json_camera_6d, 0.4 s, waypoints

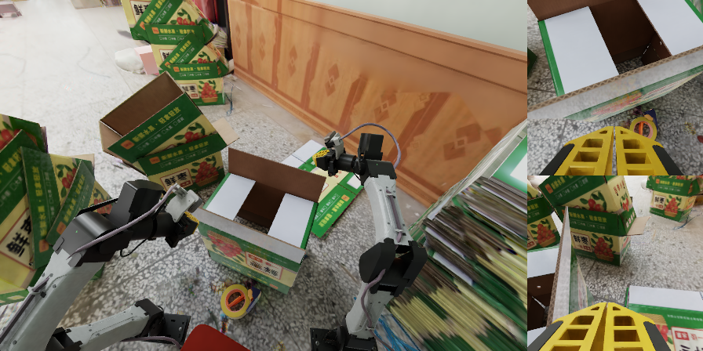R 188 -64 754, -76 -21 62, 60 -59 54, 0. L -195 131 591, 48 13 87, 71 52 -47, 0. Camera 1053, 2 -66 -75
{"right": {"position": [0.188, -0.064, 0.754], "rotation": [-0.251, -0.780, -0.573, 0.600, -0.590, 0.541], "gripper": 0.000}, "left": {"position": [-0.195, 0.131, 0.591], "rotation": [0.507, -0.847, -0.157, 0.714, 0.515, -0.475], "gripper": 0.000}}

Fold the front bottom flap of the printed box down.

{"right": {"position": [0.202, -0.031, 0.763], "rotation": [-0.268, -0.749, -0.606, 0.501, -0.645, 0.577], "gripper": 0.000}, "left": {"position": [-0.193, 0.140, 0.617], "rotation": [0.513, -0.843, -0.160, 0.713, 0.523, -0.466], "gripper": 0.000}}
